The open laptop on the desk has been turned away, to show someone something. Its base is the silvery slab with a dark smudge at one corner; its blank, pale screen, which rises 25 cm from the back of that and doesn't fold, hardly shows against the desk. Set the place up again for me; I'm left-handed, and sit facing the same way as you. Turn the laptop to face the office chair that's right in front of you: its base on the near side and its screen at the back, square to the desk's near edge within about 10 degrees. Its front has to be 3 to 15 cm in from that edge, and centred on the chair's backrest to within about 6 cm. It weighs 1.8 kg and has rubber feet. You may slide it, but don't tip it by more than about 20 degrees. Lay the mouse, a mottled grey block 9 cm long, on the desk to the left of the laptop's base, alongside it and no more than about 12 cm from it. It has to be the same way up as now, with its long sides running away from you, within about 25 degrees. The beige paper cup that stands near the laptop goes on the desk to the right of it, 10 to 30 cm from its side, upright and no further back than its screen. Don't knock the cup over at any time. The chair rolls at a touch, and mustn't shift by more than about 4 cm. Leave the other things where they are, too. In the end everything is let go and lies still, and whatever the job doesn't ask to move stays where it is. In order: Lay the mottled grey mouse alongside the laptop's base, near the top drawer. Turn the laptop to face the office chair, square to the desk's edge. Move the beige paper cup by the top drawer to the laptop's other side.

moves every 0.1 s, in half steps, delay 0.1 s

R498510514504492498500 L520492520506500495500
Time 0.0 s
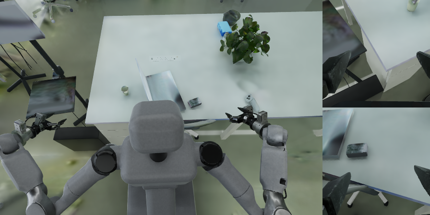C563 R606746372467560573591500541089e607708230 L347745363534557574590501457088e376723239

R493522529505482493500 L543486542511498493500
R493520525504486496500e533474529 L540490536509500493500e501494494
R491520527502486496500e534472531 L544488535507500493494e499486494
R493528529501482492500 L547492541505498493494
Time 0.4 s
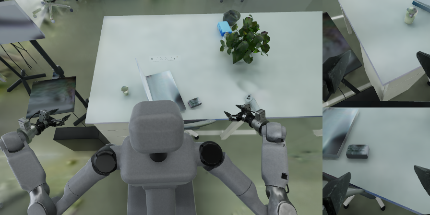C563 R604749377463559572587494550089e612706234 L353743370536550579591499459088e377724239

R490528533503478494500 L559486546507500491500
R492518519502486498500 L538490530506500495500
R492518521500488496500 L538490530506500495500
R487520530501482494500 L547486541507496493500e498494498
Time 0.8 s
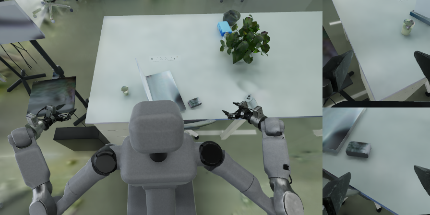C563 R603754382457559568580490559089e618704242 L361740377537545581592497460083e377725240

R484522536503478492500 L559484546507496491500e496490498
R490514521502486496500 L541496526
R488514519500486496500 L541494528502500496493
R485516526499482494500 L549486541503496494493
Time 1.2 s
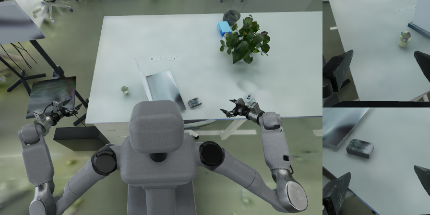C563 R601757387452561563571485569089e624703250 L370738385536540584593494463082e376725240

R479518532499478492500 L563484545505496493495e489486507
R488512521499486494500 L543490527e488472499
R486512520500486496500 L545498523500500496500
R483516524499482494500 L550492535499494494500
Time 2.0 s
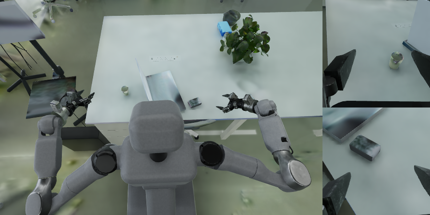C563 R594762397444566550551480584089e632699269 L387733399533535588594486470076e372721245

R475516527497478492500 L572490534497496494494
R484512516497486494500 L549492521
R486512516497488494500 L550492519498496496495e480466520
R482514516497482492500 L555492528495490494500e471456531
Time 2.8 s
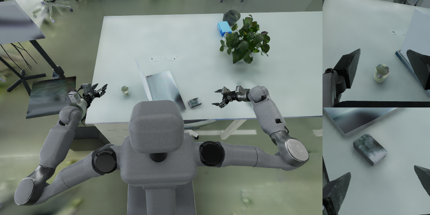C563 R586767405441573534528479594089e636695290 L407730410525537589596478482064e362711257

R474516519495478490500 L581488521493492495500
R485510512497486494500 L552494512496496496500
R485510512495488494500 L553494508494496497495
R481516512493484491500 L558496514489488495495
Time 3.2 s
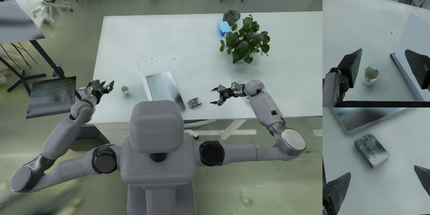C563 R583769408441577524515481597089e635693301 L418728415519542589596472492059e357703271

R472516519495478490500 L582492513490492497500
R483510512497486494500 L551496506494496499500
R487512509495488492500 L549496505494494497495
R483516510493484491500 L561498505487488493495
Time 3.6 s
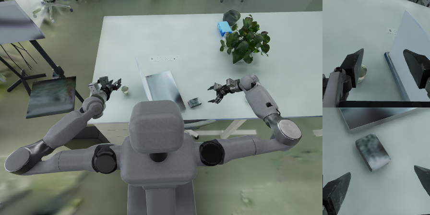C563 R579771411443580516504483598089e634691311 L429728417516546587595469499056e355693286

R473516515493480491500 L581494503487490495500
R485512508495486494500 L549492505494494499500
R487514507495486494500 L548496501492494499500
R485520508493484491500 L558500498485486494500
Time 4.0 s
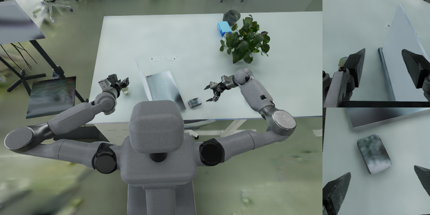C563 R575773413446584507491486599089e631689321 L441728417511553584594466509052e358680305

R475520511493480489500 L576496500485486496500e549442615
R485512506495488494500 L543496503492492499500e530474569
R489514505495488494500 L542498499489494495500
R488520501493486491500 L544504495485488494500
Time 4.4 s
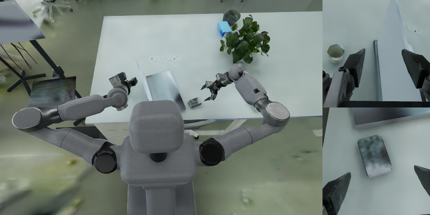C563 R571776415450587498480491598089e627688330 L452728416506561579591464521052e365670322

R482518504495486490500 L550496500490490497500
R486514502495488494500 L538500500490492497500
R494510501496492496500e485482526 L524500501494496497500e520502534
R496512500498494496500e485480524 L517500506496494498500e517508530
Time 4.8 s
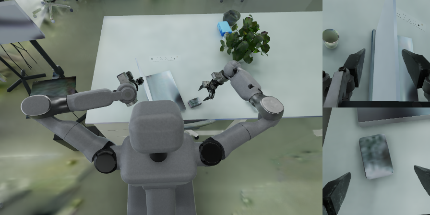C563 R569779415455589491471495596089e624687337 L461729415503568574588464530052e373664334

R500510502497492494500 L519504506494494499500
R496508500498492496500 L521500508494496497500
R494506501498494496500 L513500509496494496500
R498508496 L511500507496496498500
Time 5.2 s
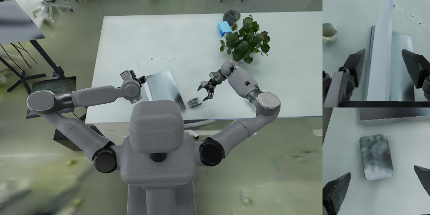C563 R568781416458590487466497594089e621685341 L464729416501571571587464535052e377665339

R498508496498496498500 L510502503496498498500e510512519
R500508498498496496500e487484513 L509500505498496498500e508516519
R498508498e486480516 L510502503496496498500
R500504500500496496500 L511500505
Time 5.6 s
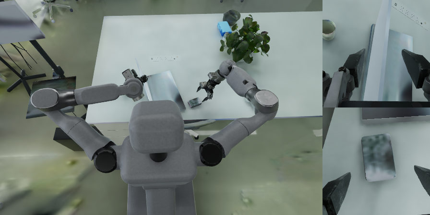C563 R567782415460590485464499593089e619684343 L466730417500573569585464538052e379666342

L506500503
L502502502
hold
hold
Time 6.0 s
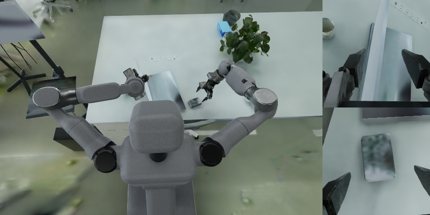C563 R567782415461591484463500593089e618683344 L467730417500573568585464539052e380666344

hold
R491526493 L500522516496500502500
R483550488 L501542528492502503500
R484542484 L498534522494500503500
R486534485 L496528521496500502500
R485530494 L500530522496502502500e506528517
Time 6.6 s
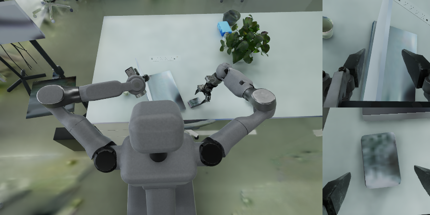C563 R565789413461591484462500593089e618684345 L468736421499575566586467539052e382668347

R485532492 L496532523494500503500e504532518
R489528491 L500526518
R493520493 L500514514
R493516495e493496509 L499512510498500500500
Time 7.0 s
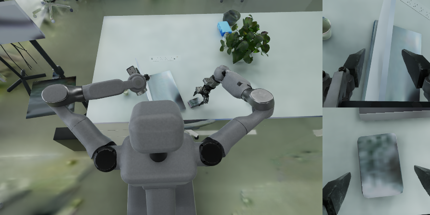C563 R563794413461591484462500593089e617685346 L468741425498577564586469540052e383672349

R494514497e493494509 L499512510
R496510496 L499512508498500502500
R494508499 L499512506
R492508499 L499510508498502500500e499518506
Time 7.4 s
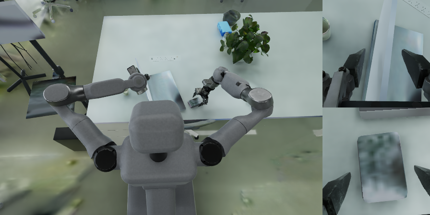C563 R562796412461591484463500593089e616685347 L468743427498578563586470540052e384673351

R494510497 L499510508e498520504
R494510497 L499508506
R496508496 L498504504
R498506496500500502460 L500502504498500500460
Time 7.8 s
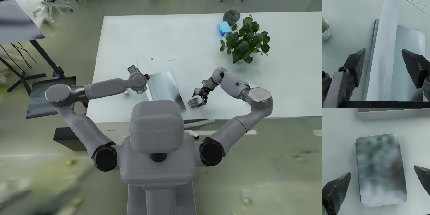C563 R561798412461591484462500593089e616685348 L467745428498578562587470540052e384675351

R498504498500500500460 L500500502498500502460
R500504498498500500460 L500498502500500500460
R498502498498500500460 L500498500500500500478
R498502498500500500460 L500498502502500500490
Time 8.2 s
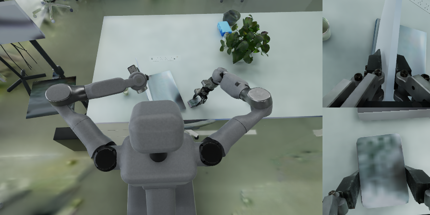C563 R561798412461591484462500593060e616686348 L467745428498579561587471540012e384675352

R498502498500500500460 L500496502502500500490
R500502498500500500460 L500496502502500500490
L500496502
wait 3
R500474496500502500490 L506490503498500502490
R500448496500506500490 L511484505498500504490
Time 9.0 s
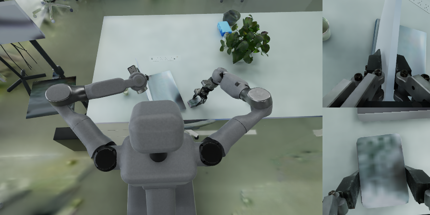C563 R561798411461591484463500593060e616685347 L467745428497579562587472540012e385675352

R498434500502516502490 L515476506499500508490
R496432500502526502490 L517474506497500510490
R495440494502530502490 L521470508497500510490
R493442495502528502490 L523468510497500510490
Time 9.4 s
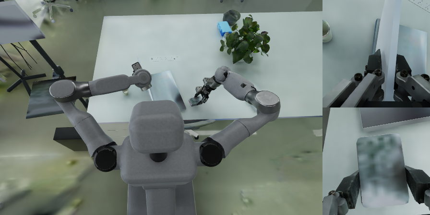C563 R561786409459591490480502598059e622682339 L471741429492580560589479540011e391671356

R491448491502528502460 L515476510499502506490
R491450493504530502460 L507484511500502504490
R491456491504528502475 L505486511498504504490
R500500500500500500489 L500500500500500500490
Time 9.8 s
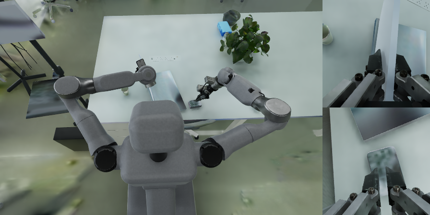C563 R561779407459591498499501600006e626681330 L474739430490580559591483539011e395669358

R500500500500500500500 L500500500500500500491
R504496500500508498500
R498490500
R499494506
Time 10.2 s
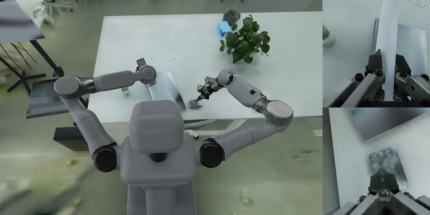C563 R561779406459591499501502600000e627681328 L473738430490580559591484538011e395668358

R499494506
R498494504
R498494504500500500540
R500494504500500500540
R500496502500500500540
R500498502500500500540
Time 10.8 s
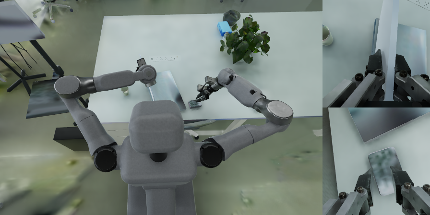C563 R561779406459591500501501600033e627681328 L474738430490580559591484538011e395668358

R500500500500500500540
R500500500500500500538
R500500500500500500523
R500500500500500500510
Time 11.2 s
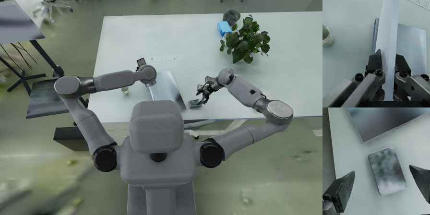C563 R561779407459591500501501600082e627681328 L474738430490580559591484538011e395668358

hold
hold
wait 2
R505514506500492502500
R511530511500484502500
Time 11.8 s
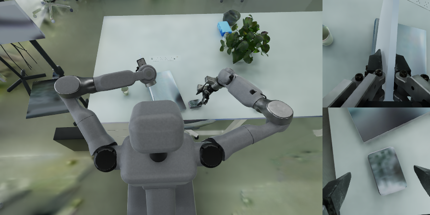C563 R561779407458591499500501600088e627681329 L474738430490580559591484538011e395668358

R515544512500482500500
R513550509500480500500
R505552506500484500500
R500550504500488498500
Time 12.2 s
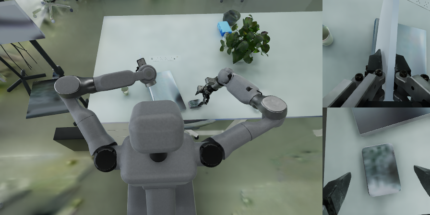C563 R562786409457590495486499599088e624682335 L474738430490580559591484538011e395668358

R498540502500492500500
R498532500
R498528498
R496524498
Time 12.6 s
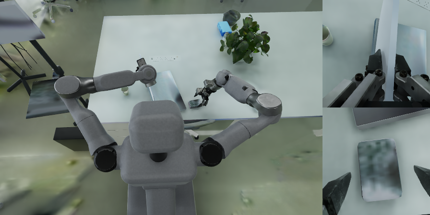C563 R562793410458590493482499598088e622684339 L474738430490580559591484538011e395668358

R496518498
R496514498
R496514498
R496514498
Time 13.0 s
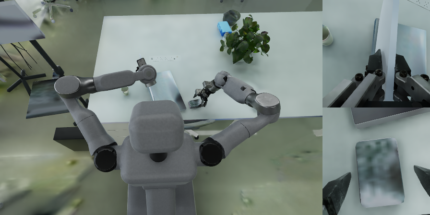C563 R561796410458590493482499598088e621685340 L474738430490580559591484538011e395668358

R496514498
R496514498
R498512498
R500506498498500498460
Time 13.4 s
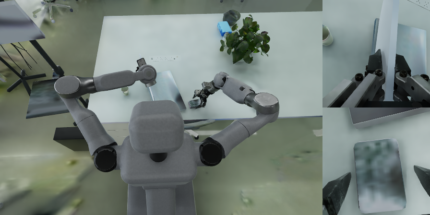C563 R560798410458590493481499598088e621685341 L474738430490580559591484538011e395668358

R500504500500500500460
R500502500500500500460
R502502500500500500460
R502502498500500500460
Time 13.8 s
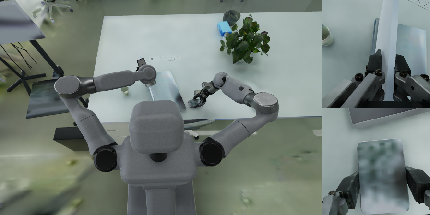C563 R560798410458590493481499598060e621685341 L474738430490580559591484538011e395668358

R502502498500500500460
R502502500500500500460
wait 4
R500476498 L502498502500502500491
R500452496 L505496506500504502491
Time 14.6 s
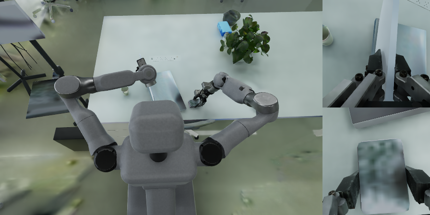C563 R560798409458590492481500598060e621685341 L474738430490580559591484538011e396668358

R498430498500510500490 L509492509498506504491
R494422503502518502490 L512488515498508504491
R492426499504522502490 L510488517500508504491
R492432497502524502490 L508488519500508504491
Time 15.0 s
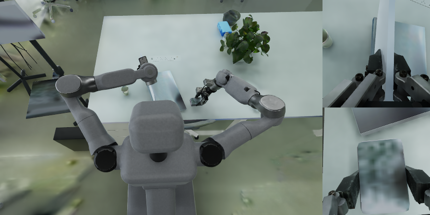C563 R561787408459591495491501600060e624682334 L476737431491581558593487533010e397667359

R489438495502526504490 L510488519500510504491
R492444497504526502490 L514486519500510504491
R489452495504524502490 L516484516500508504491
R487456495502524504490 L520484516502510502491
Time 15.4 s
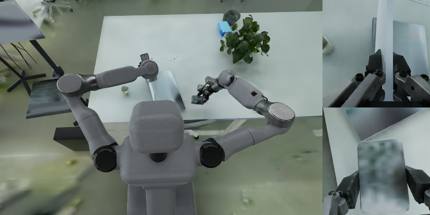C563 R560776406459591505513501599060e629682324 L477735434491581557596492527010e399666360

R490464499502524502490 L520484514502510502491
R490470501502522502490 L519482512500510504491
R488480501502510502490 L519482510501510506491
R492488503 L519480510502510504491
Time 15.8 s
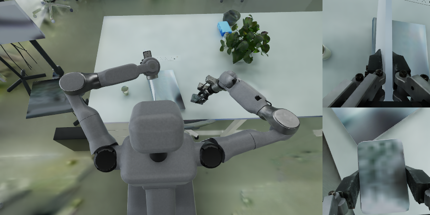C563 R559772405459591511527501596060e631683319 L480733437492581558598495521010e402665361

R496490504 L519480510502510504491
R496490504 L521482510500512504493
R496492504 L517484510500512502494
R496494502 L513484509502510500494
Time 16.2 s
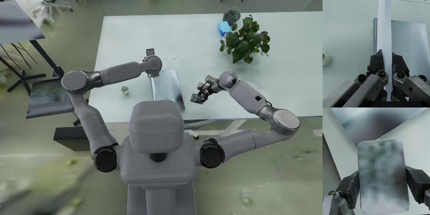C563 R559772406459591511527500596060e631683318 L483732439493581558599498514007e404664362

R498496502 L509486509504508498494
L505486511504508498494
Re498486500 L501486512502508500494
Re498484500 L502484514502508500494
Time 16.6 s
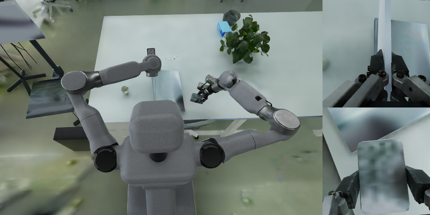C563 R559771406459590512527500596060e631683318 L485732439497582558600499507007e403665362

L502484516504508498494
L504486514504508498495
L504486514504508498494
L502484514504508498494
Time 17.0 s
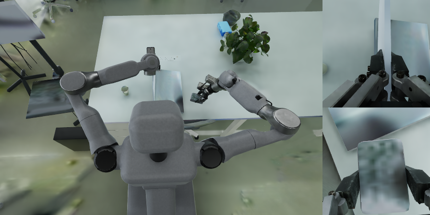C563 R559771406459590511527500596060e631682319 L486732441501582558600499500007e402665361

L500486514502508500494
L502484516502508500495
L504484516504508498495
Re498486500 L504486514504508498495
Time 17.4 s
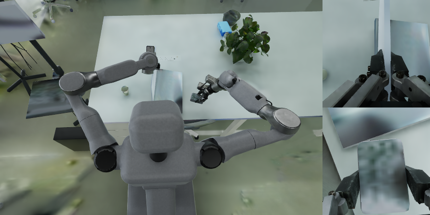C563 R559771406459590511527500596060e631681319 L486732443505582558600499493007e401666361

Re498484500 L501486512502508498495
L502486514502508498495
L501484512
L501484506
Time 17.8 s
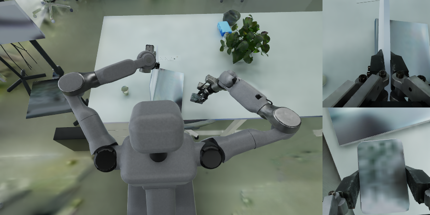C563 R559771406459590511527500596060e631680319 L487732444509582557599499487007e400666360

L502486504
L502486504
L502486504
L502486504
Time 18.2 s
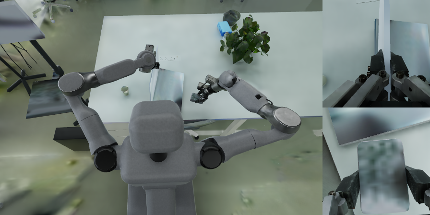C563 R559771406459590511527500596060e631680319 L487732444509582557599498487007e400666360

L502486504
L500488504
L498492504
L498494504
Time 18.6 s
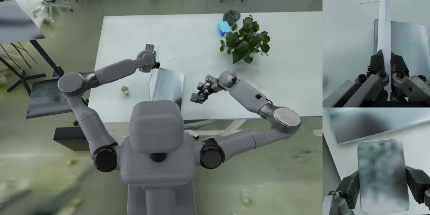C563 R559771406459590512527500596060e631680319 L487731444509581557599498487007e399667360

L498494504
L498494502
L498496502
hold
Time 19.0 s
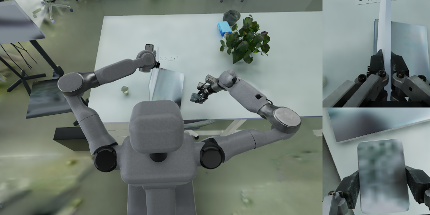C563 R559771406459590512527500596060e631680319 L487730445510581558599498487007e399666360

hold
hold
L500500500499490494494
L500500500498480486494
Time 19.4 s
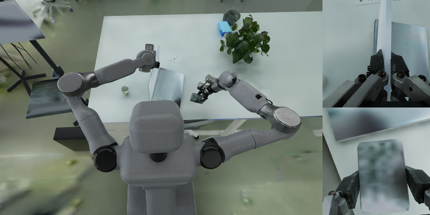C563 R559771406459590512527500596060e631680319 L487730445510581558599497488008e399666360

L502502500496482486493
L502508498495488489492
L502510502497498494492e497526508
L504510502498506500492e497528508
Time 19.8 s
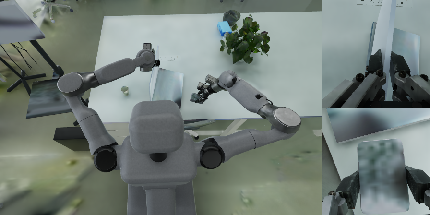C563 R559771406459590512527500596060e631680319 L488728446511580559599488499010e399667360

L508510501498508502491
L510510501496510502491
L512510501496512502491
L514510500498510500491
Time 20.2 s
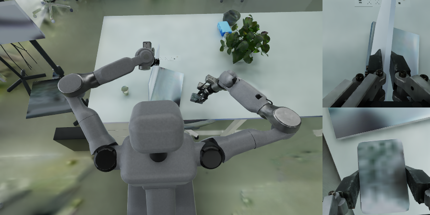C563 R559771406459590512527500596060e631680319 L488727447513580558599489494010e398670361

L516510498498510500492
L516510496498512502491
L516510496498512502491
L514510496496512502492
